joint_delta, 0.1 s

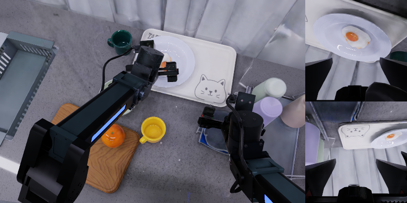R joints 11 108 50 19 9 16, 461 -172 159, 76 1 -65, 7 99 11, 84. L joints -20 145 109 -11 -5 -26, 596 45 115, 65 -15 -75, -5 97 -23, 84. Camera 232 15 778, 35 3 -93, 12 -99 1

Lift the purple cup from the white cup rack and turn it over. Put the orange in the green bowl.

R487484493486503493499 L510428393519532557501
